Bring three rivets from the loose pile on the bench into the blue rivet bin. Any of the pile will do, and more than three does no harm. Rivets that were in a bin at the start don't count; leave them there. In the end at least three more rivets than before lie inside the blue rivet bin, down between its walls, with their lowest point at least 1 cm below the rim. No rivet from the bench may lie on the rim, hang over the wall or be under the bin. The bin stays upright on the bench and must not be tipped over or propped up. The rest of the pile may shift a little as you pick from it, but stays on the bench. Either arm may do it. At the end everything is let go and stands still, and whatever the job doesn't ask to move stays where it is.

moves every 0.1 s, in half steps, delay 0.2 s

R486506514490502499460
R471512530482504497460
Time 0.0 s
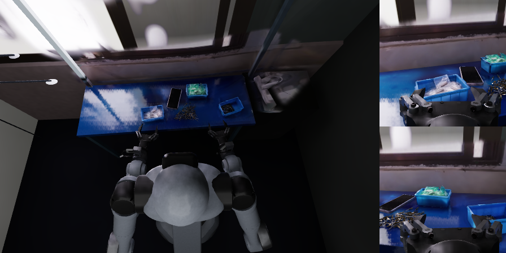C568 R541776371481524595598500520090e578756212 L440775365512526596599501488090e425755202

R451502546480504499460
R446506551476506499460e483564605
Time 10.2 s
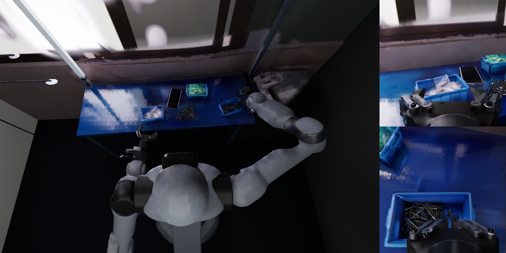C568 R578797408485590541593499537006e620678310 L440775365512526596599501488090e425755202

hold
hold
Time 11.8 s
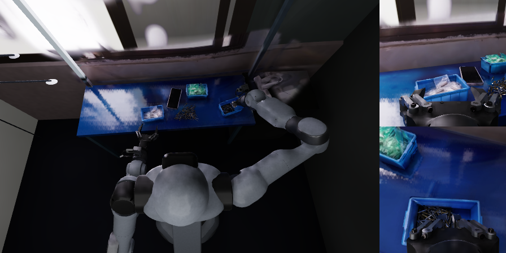C568 R571789407481590540590500543014e620674309 L440775365512526596599501488090e425755202

R433492472498484500500
R432498470498484500500
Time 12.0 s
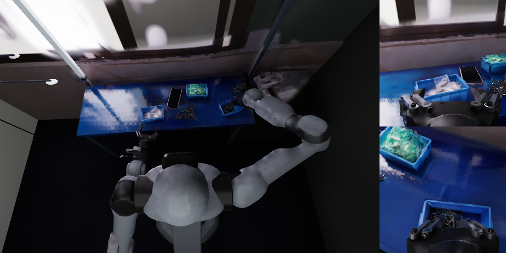C568 R564785405479590539588499548014e618671309 L440775365512526596599501488090e425755202

R431496474500484500500e474472525
R427498476500484500500e468468528
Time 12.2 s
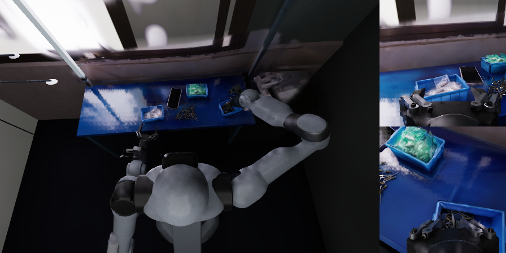C568 R558785402477590537585500553014e617669311 L440775365512526596599501488090e425755202

R433502472498484498500
R433504470498484500500
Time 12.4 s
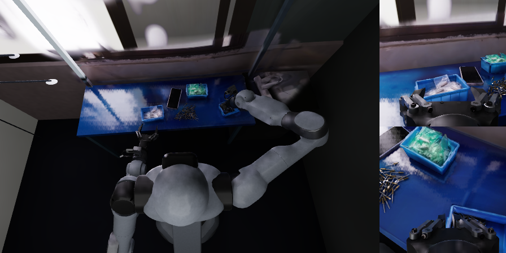C568 R550784400475590537582500558014e614667313 L440775365512526596599501488090e425755202

R431502472500484500500
R429502474500484500500e464478529
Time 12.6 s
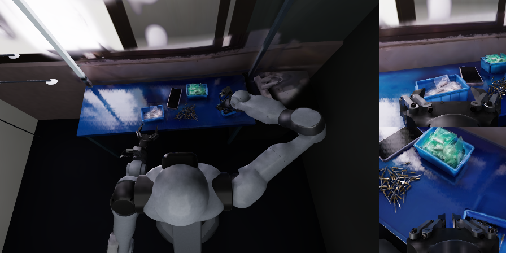C568 R544784398473590535578499562014e612665316 L440775365512526596599501488090e425755202

R429506472498484500500e459478533
R435508473498484500500
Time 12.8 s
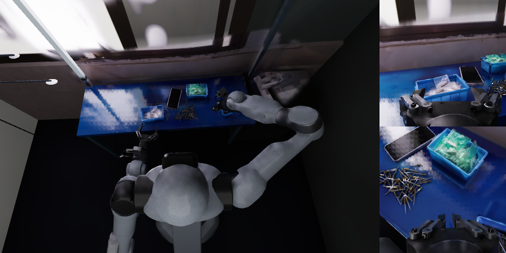C568 R536784395471590534575499566014e609664318 L440775365512526596599501488090e425755202

R435508473500486500500
R432518470500484500500
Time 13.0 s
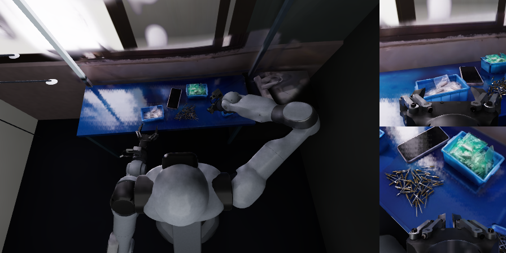C568 R529785393469590532571499571014e605662322 L440775365512526596599501488090e425755202

R430524470498484500500e455498536
R441526475498486500500e455498534
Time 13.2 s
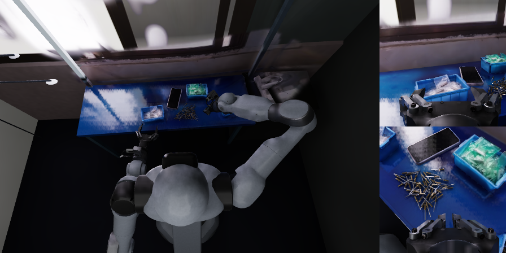C568 R522785391468590530567499574014e602662324 L440775365512526596599501488090e425755202

R466516483500490500500
R478520485498494500500
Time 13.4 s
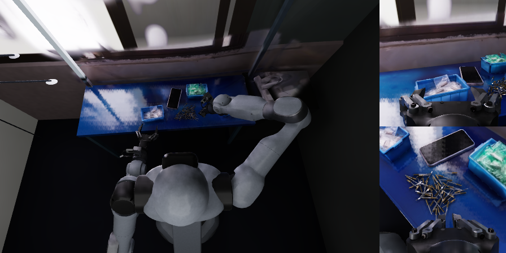C568 R515787388466590528563499578014e598662328 L440775365512526596599501488090e425755202

R475522488498494498500
R473522488500492500500
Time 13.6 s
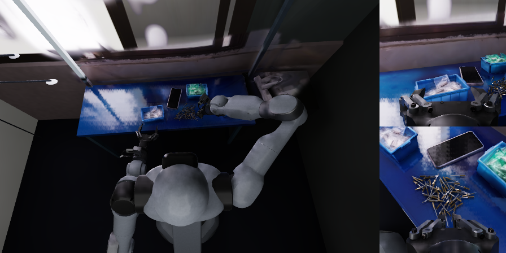C568 R512789387465590527560500580014e595662330 L440775365512526596599501488090e425755202

R479516493500494500500
R485516492e478500513
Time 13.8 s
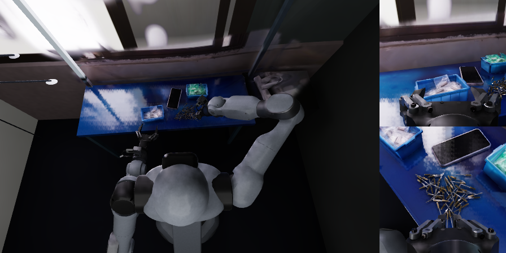C568 R509791385464590526558500581014e593663332 L440775365512526596599501488090e425755202

R485512494500496500500
R493510495
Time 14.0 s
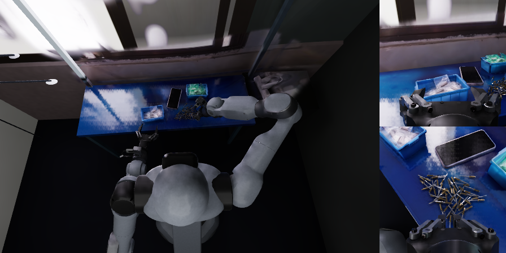C568 R507792385464590525557500582014e591663333 L440775365512526596599501488090e425755202

R494512497500498498500
R491512495498496500500
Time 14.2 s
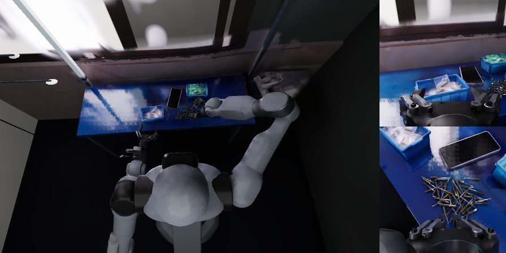C568 R505793384463590525556500583014e589663334 L440775365512526596599501488090e425755202

R491510495
R496506499
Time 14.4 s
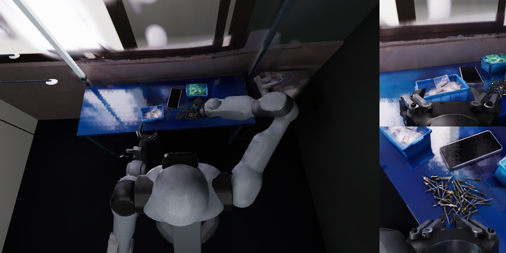C568 R504794384463590524555500584014e589663335 L440775365512526596599501488090e425755202

R498504498
hold
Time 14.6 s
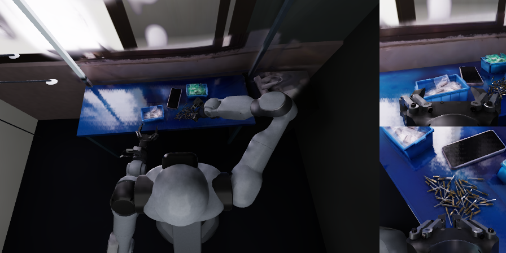C568 R503795383463590524554500584014e588664335 L440775365512526596599501488090e425755202

hold
R498508502
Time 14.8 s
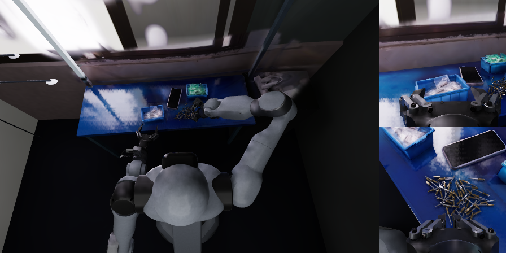C568 R503795383463590524554500584014e588664335 L440775365512526596599501488090e425755202

R494512501
R492512503
R492512503
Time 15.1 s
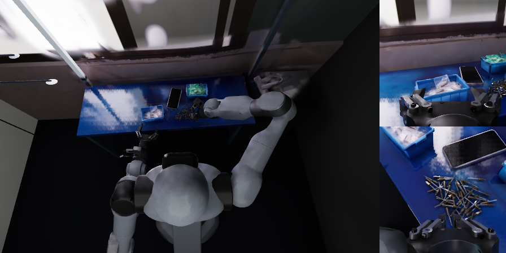C568 R503796383463590524554500584014e587665336 L440775365512526596599501488090e425755202

R491512505
R492514503
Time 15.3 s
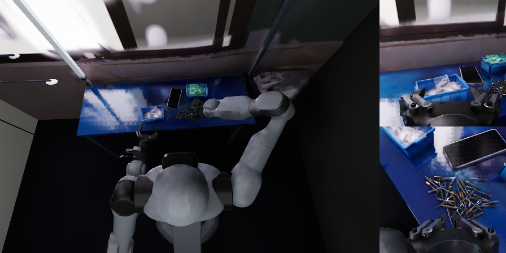C568 R502796384463590524554500584014e587665336 L440775365512526596599501488090e425755202

R492512503
R494510501500498500500
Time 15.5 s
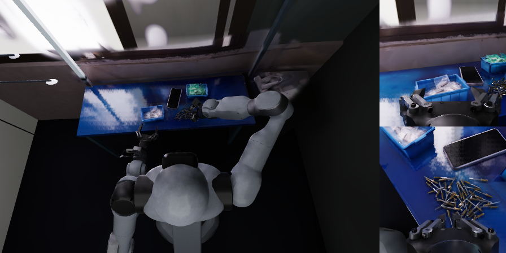C568 R501798384463590524554500584014e586666337 L440775365512526596599501488090e425755202

R496512501
R500514502
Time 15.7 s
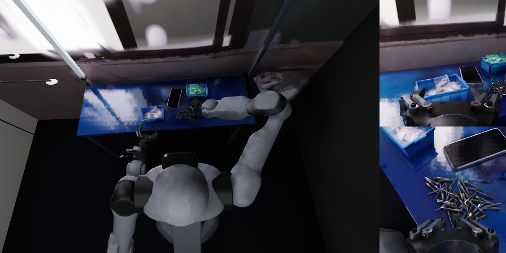C568 R500799384463590524554500584014e585667338 L440775365512526596599501488090e425755202

R502518500
R502512500
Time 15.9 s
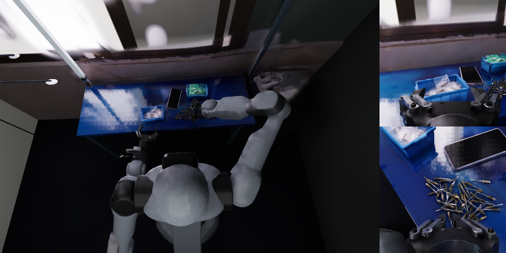C568 R500800385462590524553500585014e584668338 L440775365512526596599501488090e425755202

R502506498
hold
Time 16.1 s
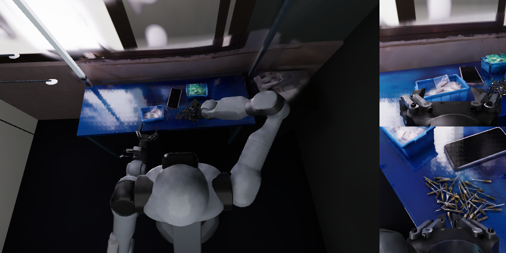C568 R500801385462590524553500585014e584669339 L440775365512526596599501488090e425755202

hold
hold
